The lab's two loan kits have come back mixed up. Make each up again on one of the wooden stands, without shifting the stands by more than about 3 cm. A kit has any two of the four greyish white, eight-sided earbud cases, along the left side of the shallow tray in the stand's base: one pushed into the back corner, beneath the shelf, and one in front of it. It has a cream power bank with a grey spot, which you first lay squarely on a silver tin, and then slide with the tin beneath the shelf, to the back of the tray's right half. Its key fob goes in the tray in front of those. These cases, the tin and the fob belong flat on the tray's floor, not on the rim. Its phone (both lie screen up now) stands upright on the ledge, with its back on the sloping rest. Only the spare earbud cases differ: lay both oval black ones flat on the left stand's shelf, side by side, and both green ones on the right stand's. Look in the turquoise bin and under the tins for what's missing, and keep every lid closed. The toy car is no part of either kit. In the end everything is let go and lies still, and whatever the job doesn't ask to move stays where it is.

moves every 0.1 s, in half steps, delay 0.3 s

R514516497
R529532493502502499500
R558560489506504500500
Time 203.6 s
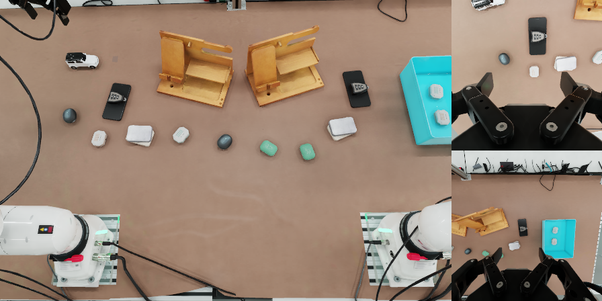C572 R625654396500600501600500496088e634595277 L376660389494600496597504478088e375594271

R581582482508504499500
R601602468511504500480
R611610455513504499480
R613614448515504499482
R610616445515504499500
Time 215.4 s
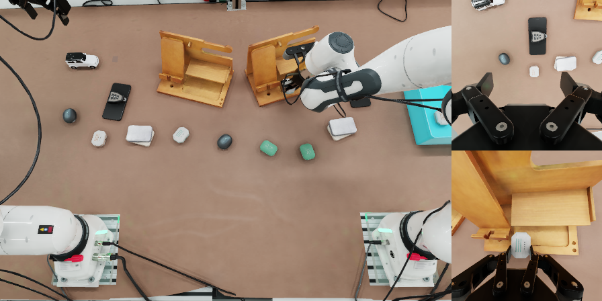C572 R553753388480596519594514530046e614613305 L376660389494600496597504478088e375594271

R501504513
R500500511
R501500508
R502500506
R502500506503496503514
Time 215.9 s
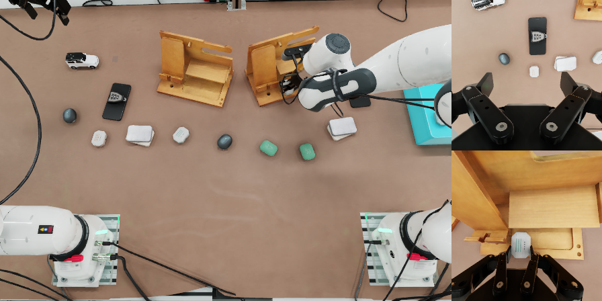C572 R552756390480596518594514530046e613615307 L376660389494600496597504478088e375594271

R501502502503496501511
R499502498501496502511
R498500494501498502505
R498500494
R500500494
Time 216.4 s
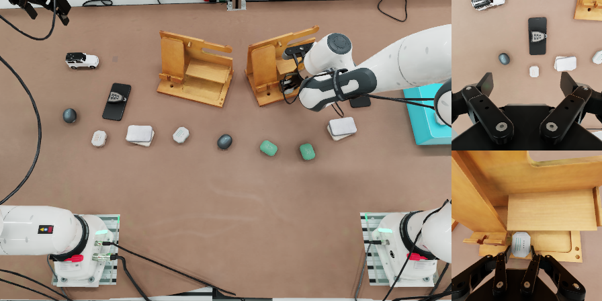C572 R553756391479596520594514530051e613616308 L376660389494600496597504478088e375594271

R502500493
R502500495
R503500497
hold
hold
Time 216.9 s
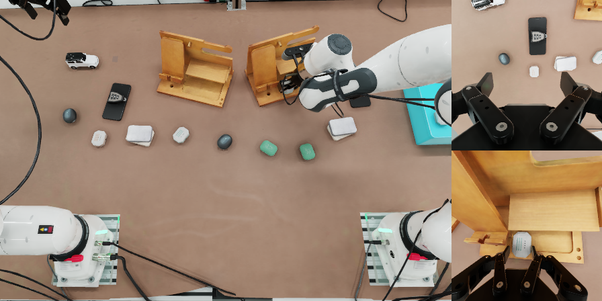C572 R552756391478596520594515532057e614616308 L376660389494600496597504478088e375594271

R506494481
R511492462
R518490442
R526482428
R533482417497500497500
R535482412496498495500
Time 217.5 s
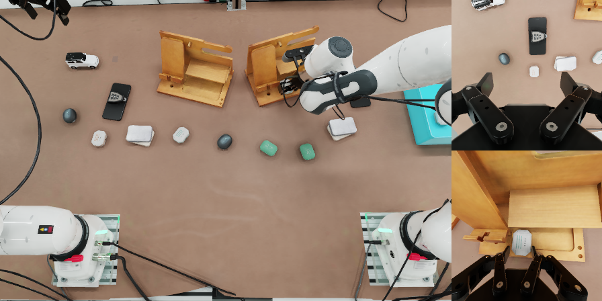C572 R552757389478595520594515532057e614615308 L376660389494600496597504478088e375594271

R525484448496498495500
R513486482
R501490515499500498460
R496494529499500498460
R495496527499500498460
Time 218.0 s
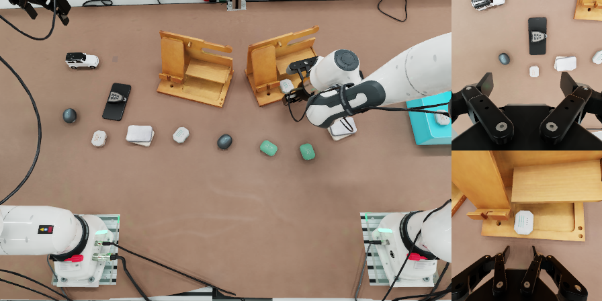C572 R556757377478596519593514534057e615611303 L376660389494600496597504478088e375594271

R498500522497500497461
R499504515497502497477
R501506513497502497486
R500508511
R500508511
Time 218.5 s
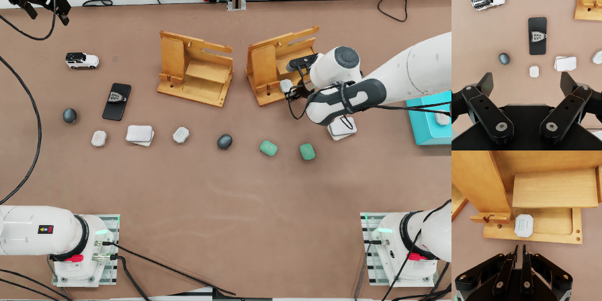C572 R555755379478596519593514534014e615611303 L376660389494600496597504478088e375594271

R496506523502500499500
R491504531504500500500
R486502537507500502500
R483502541510500503500
R482502543511498502500
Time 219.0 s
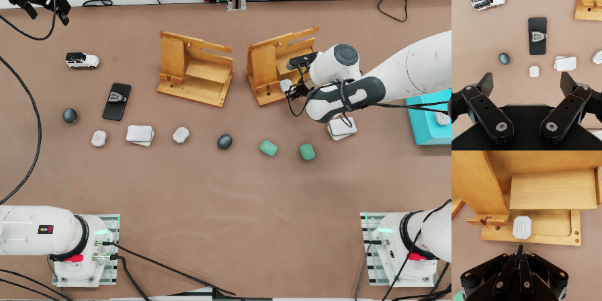C572 R556756381479596519593514533001e615612304 L376660389494600496597504478088e375594271

R481502546511498502500
R481502546514498503500
R482502548514498503500
R482502548517498504500
R484502547517498504500
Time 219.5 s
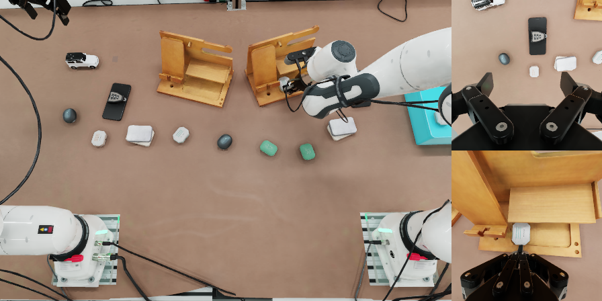C572 R554756388478595523593514533001e614614307 L376660389494600496597504478088e375594271

R482504548519498504500
R481504546519498504500
R480504544517498504500
R481504539517498504500
R485502529512498504500
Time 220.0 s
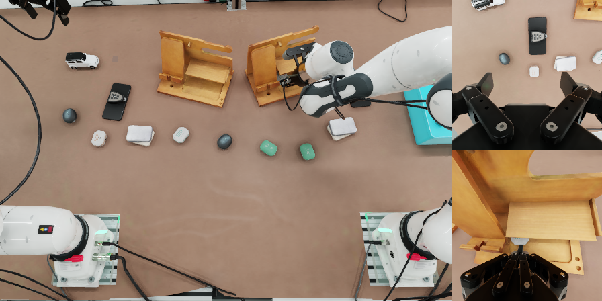C572 R552757397475592531593514534001e611618310 L376660389494600496597504478088e375594271

R490500519509498501500
R493496509507498502500
R493494505
R494494502
R494494502
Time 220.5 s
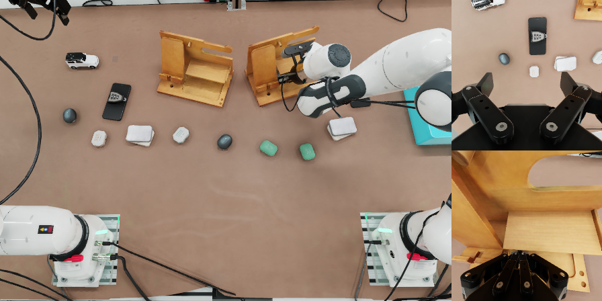C572 R550758402474589536593513535001e609622312 L376660389494600496597504478088e375594271

R496496500
hold
hold
hold
R503500497
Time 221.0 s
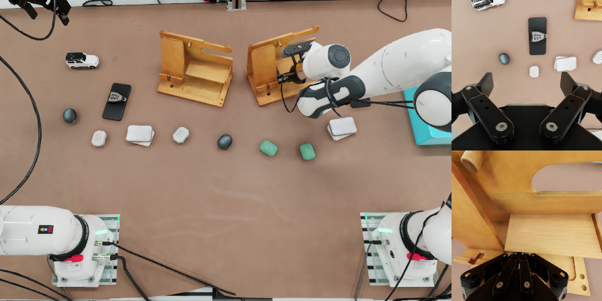C572 R549757403473589538592512537000e609622312 L376660389494600496597504478088e375594271

R503500497
R503500497
hold
hold
hold
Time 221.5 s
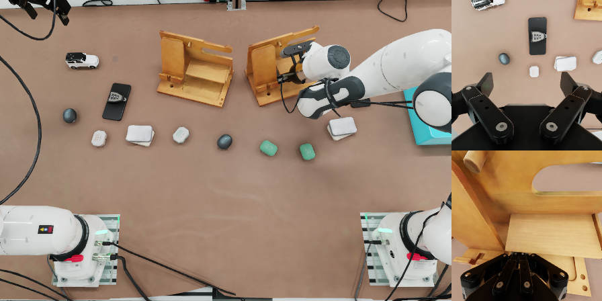C572 R549757403473588538592513537000e609622312 L376660389494600496597504478088e375594271

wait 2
R506486487495500498500
R512476474490500495500
R524462450481500494500
R533448430476500492500
R550432400469506491500
R566422376463512488500
R575428382469532491500
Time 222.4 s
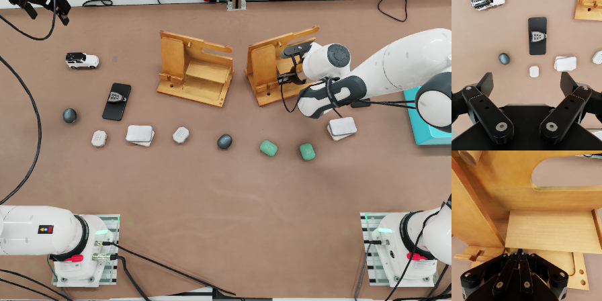C572 R550758401474590536593512536000e609621311 L376660389494600496597504478088e375594271

R573438395476550492500
R571452411481564496500
R568464421485570495500
R565470428485570495540
R564470433485570495540
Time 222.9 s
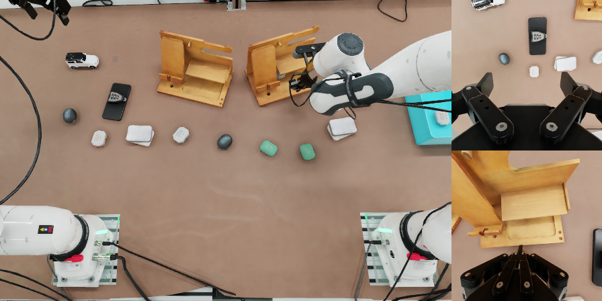C572 R561747384485596521598512516000e616607298 L376660389494600496597504478088e375594271

R564470437486570497540
R565470439489572498540
R566472438487572499540
R566476436487570499540
R564478437487570501533
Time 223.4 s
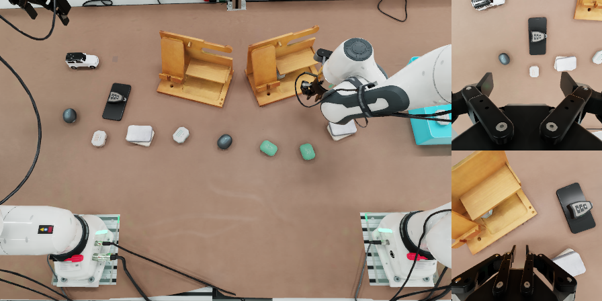C572 R573745374496598518594509469033e618601288 L376660389494600496597504478088e375594271

R562482438488570502520
R561486436489570504508
R561490434487570505500
R559492435488570507500
R557492436486572509500
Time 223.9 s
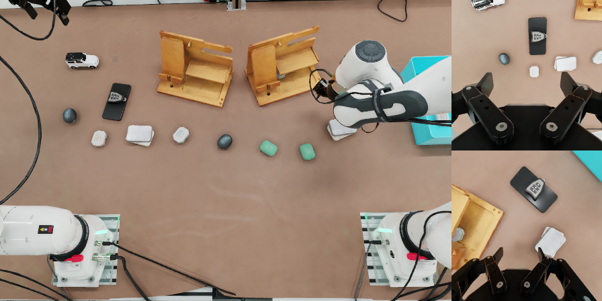C572 R586744365503599511569505428085e622598282 L376660389494600496597504478088e375594271

R550496440489566511500
R546500446490560512500
R531512458493544511500
R516520470495530510500
R504514483498518507500
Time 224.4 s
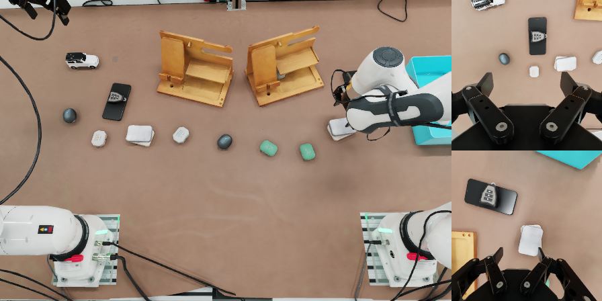C572 R597746355504600503530501405085e626596278 L376660389494600496597504478088e375594271

R497506493500510504500
R493500498500506504500
R493498503
R493498503
R492498501
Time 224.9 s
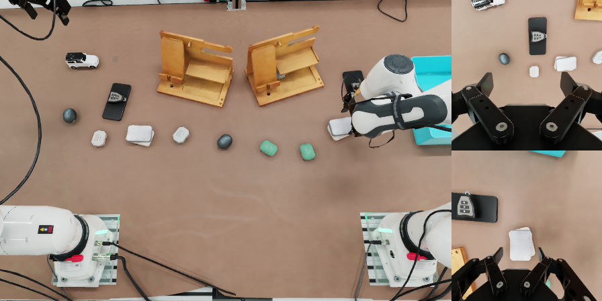C572 R602749350502600500515500401085e627595278 L376660389494600496597504478088e375594271

R492498501
R494498500
R496498501
hold
hold
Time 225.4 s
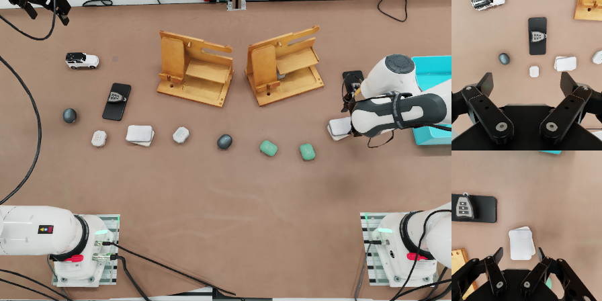C572 R601749350501600500512500401085e627595278 L376660389494600496597504478088e375594271

hold
hold
hold
hold
hold
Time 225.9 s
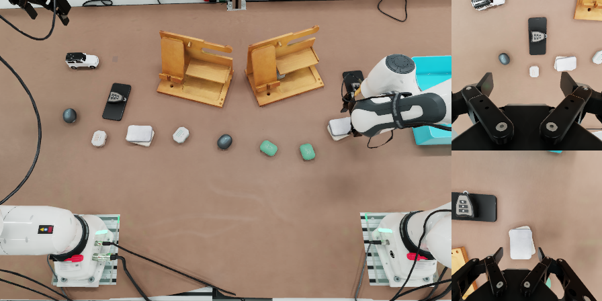C572 R601749350500600500514500401085e627595278 L376660389494600496597504478088e375594271

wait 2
R500514500
R500526500
R501540502
R503552501
R504558500
R505558502
R503544503
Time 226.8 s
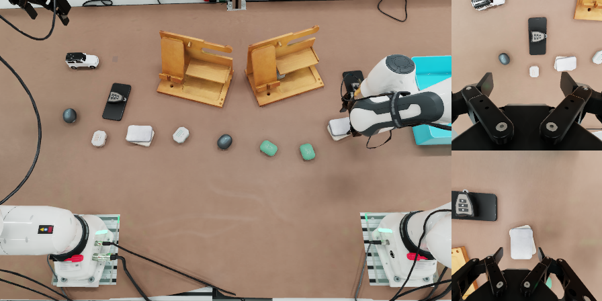C572 R600751350499600500514500401085e626596279 L376660389494600496597504478088e375594271

R502528506
R500516506
R500510506
R500508506
R501508504
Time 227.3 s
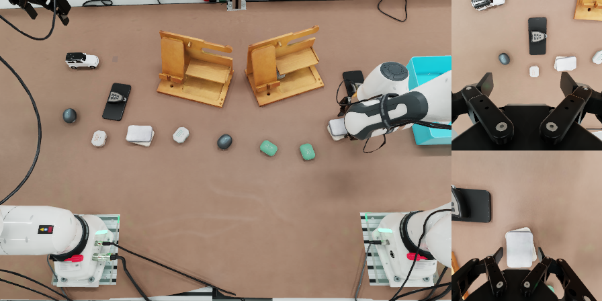C572 R601757350500600500514500401085e623598284 L376660389494600496597504478088e375594271

R501510504
R501508502
R501508502500500500460
R501504502500500500460
R500502500500500500460
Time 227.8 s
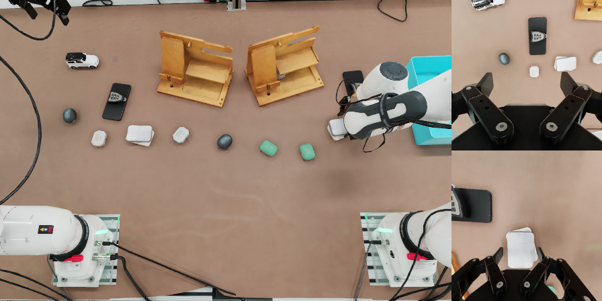C572 R601758351500600500514500401085e623599285 L376660389494600496597504478088e375594271

R500498500500500500460
R499498498500500500460
R499498498500500500460
R499498498500500500460
hold
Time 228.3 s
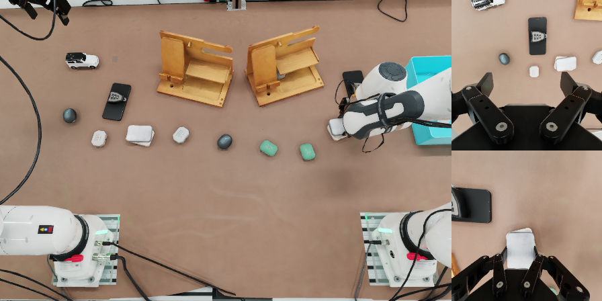C572 R601759351500600500514500401062e622599286 L376660389494600496597504478088e375594271

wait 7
R500478500
R500458500
R489426515502496499490
R477398530504494500490
R452400565509492501490
R430414593514490503490
R414446612516488503490
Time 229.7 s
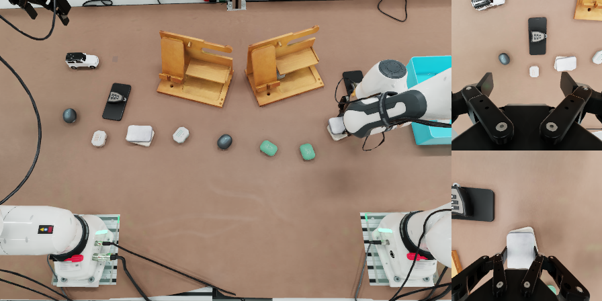C572 R600757352500600500515500401062e623599285 L376660389494600496597504478088e375594271

R407478621515484501490
R406512625515482499490
R409540631514482497490
R425564623512486498490
R440576613508488499490
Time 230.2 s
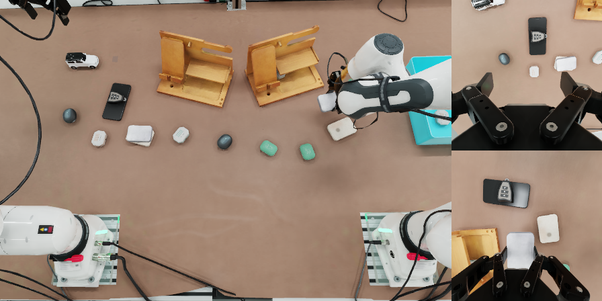C572 R585741370495599511522511403062e623598283 L376660389494600496597504478088e375594271

R461574588506492498490
R475562569
R485538546
R492518529
R496502519
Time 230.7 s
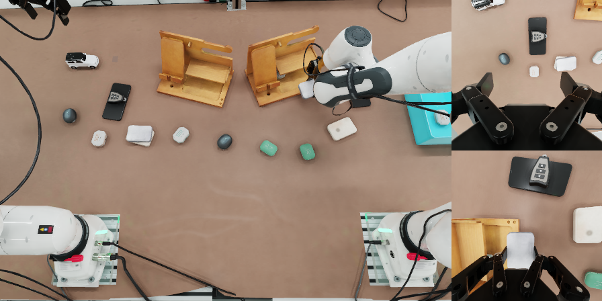C572 R573750387495599516530517406062e613607297 L376660389494600496597504478088e375594271

R498496511
R499496509
R501498508
R500498506
R500500504
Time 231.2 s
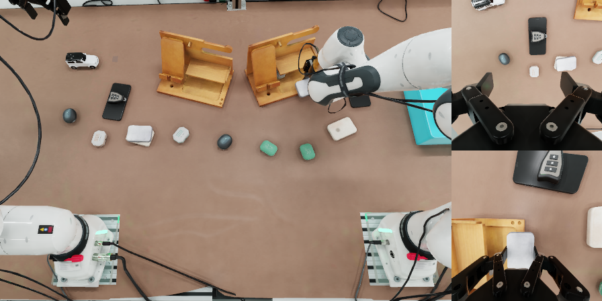C572 R572754391495599517530517406062e610611301 L376660389494600496597504478088e375594271

hold
hold
hold
hold
hold
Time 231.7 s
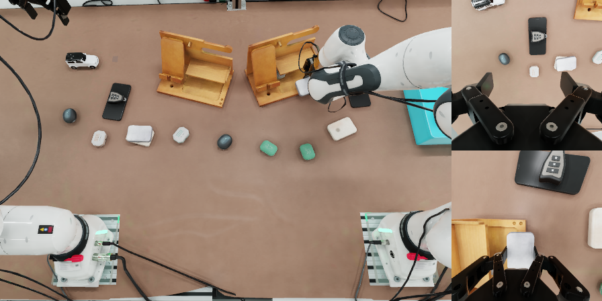C572 R572754392494598517530518406062e610612301 L376660389494600496597504478088e375594271

hold
R500510504
R500520506497500499490
R499526509
R498530511
R497522510
R497512508
R498504505
R500498504
hold
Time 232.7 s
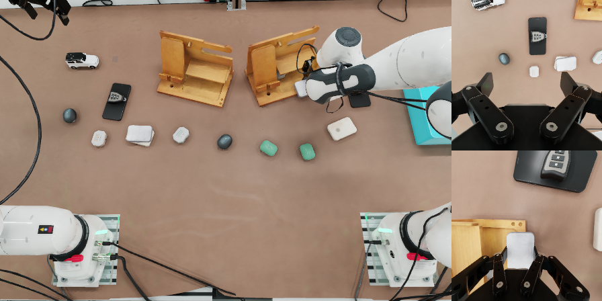C572 R572758393495599515530516406062e609614304 L376660389494600496597504478088e375594271

hold
R500500500499500498514
R499500498499500498511
R499500498499500498511
R499502498497500499505
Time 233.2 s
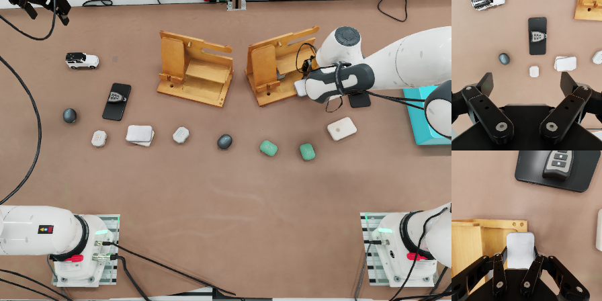C572 R571758394495599516530517406062e609614304 L376660389494600496597504478088e375594271

hold
hold
hold
hold
hold
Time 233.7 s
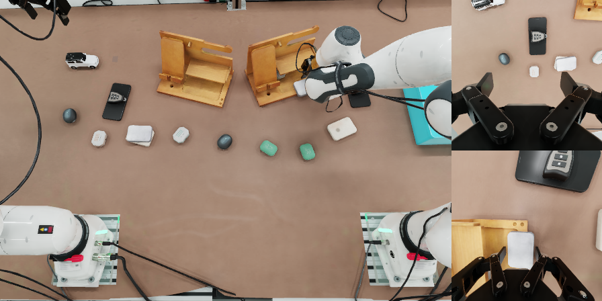C572 R571758394495599515530516406073e609614304 L376660389494600496597504478088e375594271

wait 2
R502482493
R504464488
R508434476
R514406465
R542396426497498499500
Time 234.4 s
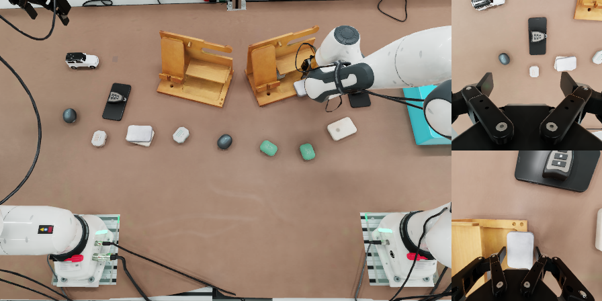C572 R571758393495599515531515406073e609614304 L376660389494600496597504478088e375594271

R573400389494496496500
R604428351490494495500
R620452332487490494500
R626482326486488492515
R626502326486488492515
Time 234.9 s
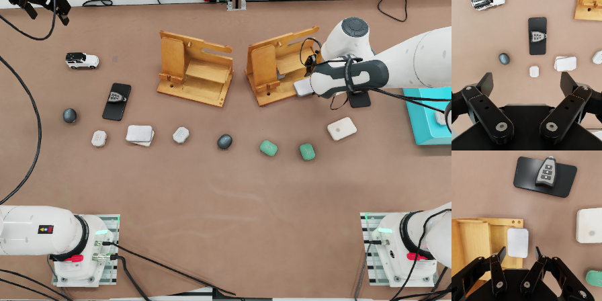C572 R574747387495599512531513406073e613607296 L376660389494600496597504478088e375594271

R613520346489488493514
R599530366492490495500
R572534408497492497500
R550536440501494497500
R528520468504494499500
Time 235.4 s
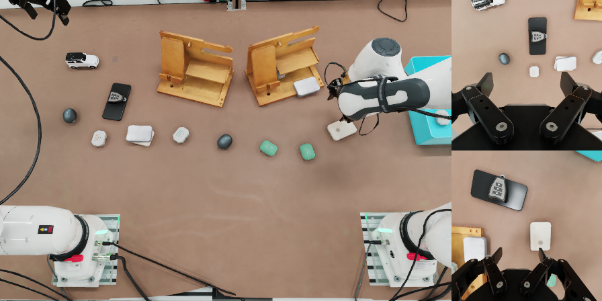C572 R593748360499600500536501407088e623598283 L376660389494600496597504478088e375594271

R518508485504496500500
R513500495
R512498498
R512498498
R511498496
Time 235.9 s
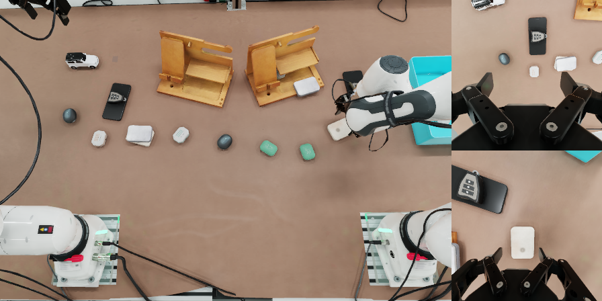C572 R600753350500600498539498408088e625597282 L376660389494600496597504478088e375594271

R511498496
R509498495
R505496496
R501494497
R499492498
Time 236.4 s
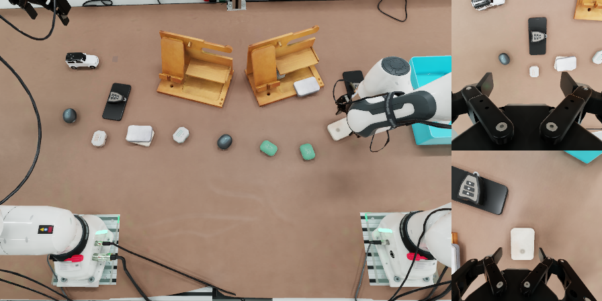C572 R601754350500600499539499408088e625597282 L376660389494600496597504478088e375594271

R499492498
R499492498
R499494498
R501496497
hold
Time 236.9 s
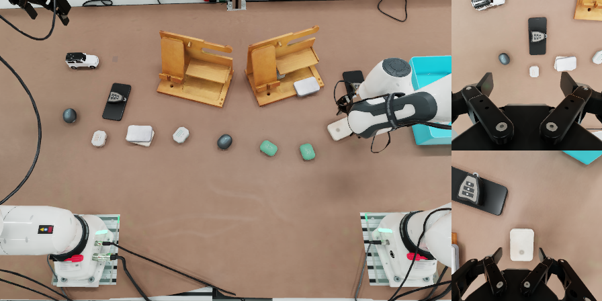C572 R601754350500600500540500408088e625597282 L376660389494600496597504478088e375594271

hold
hold
hold
hold
R497514499
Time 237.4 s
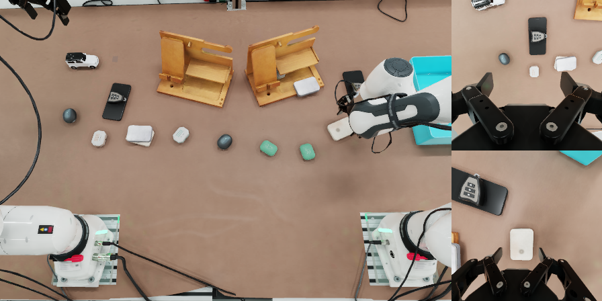C572 R601753350500600500540500408088e626596281 L376660389494600496597504478088e375594271

R497528499
R497542499
R496554501
R496560506
R497564508
R495554508
R493542511
R492530514
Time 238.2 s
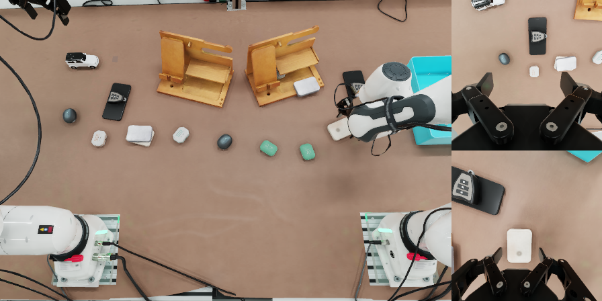C572 R602756349500600500540500408088e625597282 L376660389494600496597504478088e375594271

R491522516
R491520516
R494520513
R497518510
R500514504
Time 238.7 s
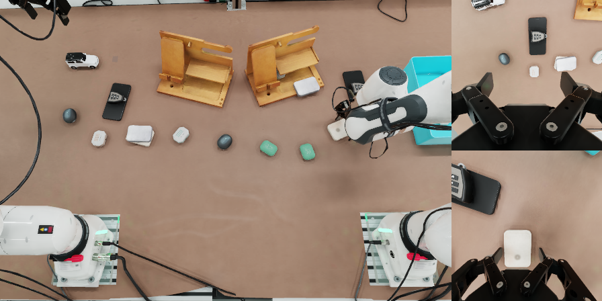C572 R602760348500600500540500408088e623599286 L376660389494600496597504478088e375594271

R501506502500500500460
R500498500500500500460
R499494498500500500460
R500494496500500500460
R504498488497500499460
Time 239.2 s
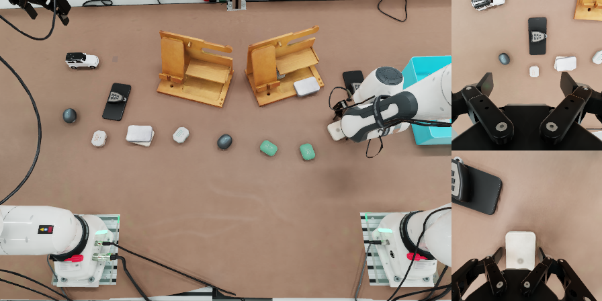C572 R601763350500600500540500408078e621601290 L376660389494600496597504478088e375594271

R503498490497500499460
R503496490498500501460
R503496490
R503496490
R503496490
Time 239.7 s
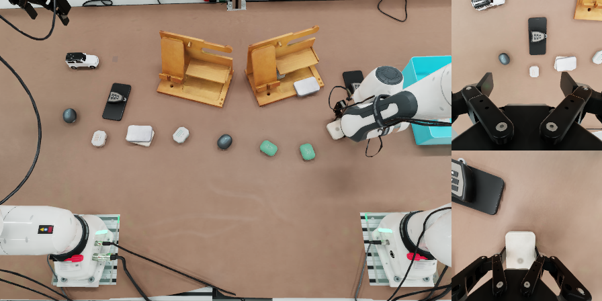C572 R601763351500600500540500408066e621601290 L376660389494600496597504478088e375594271

R503496490
R503496492
R502496493
R502496493
R502496493
R500496496
R499496498
hold
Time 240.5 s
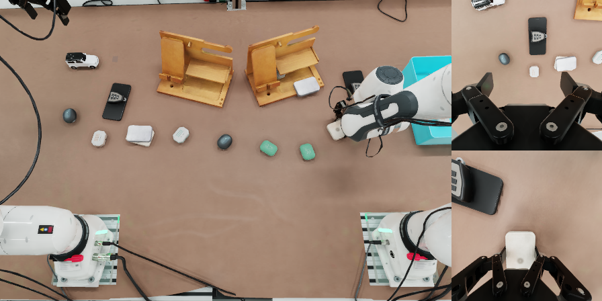C572 R601763350500600500540500408066e621601290 L376660389494600496597504478088e375594271

R497498503
R498498505
R498498505
R498498505
R498498505
R498498505
R498498505
R498498505
R498498507
R498498507
R500498506
R500498504
R500498504
hold
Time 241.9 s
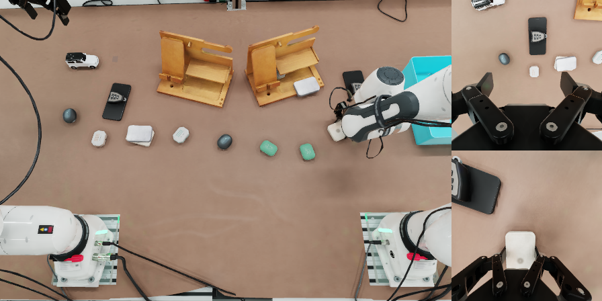C572 R601763349500600499540499408066e621601289 L376660389494600496597504478088e375594271

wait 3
R501478502
R501456502
R487426518499502498490
R478400532
R450402566499506496490
R429414595500508496490
R414444618500510496490
